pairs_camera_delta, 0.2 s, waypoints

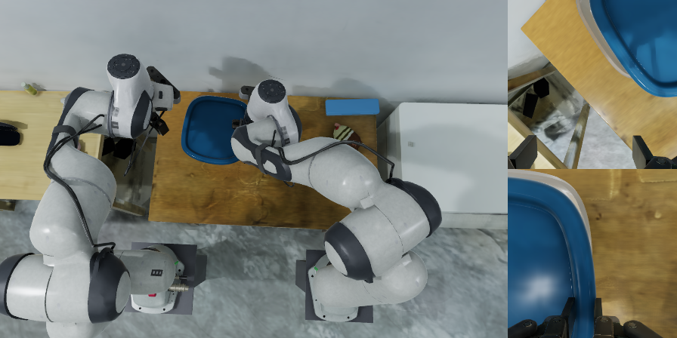R -14 -119 1260, -15 20 97, 99 7 14, 21. L -314 -144 1157, -8 23 97, 72 69 -10, 88. Camera 1358, 0 -21 -98

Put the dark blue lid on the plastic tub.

R: position x=-19 y=-11 z=+15 rotation rx=+0.0 ry=+0.5 rz=+1.0 grip=-21 | L: position x=+0 y=+0 z=+0 rotation rx=+0.0 ry=+0.0 rz=-0.1
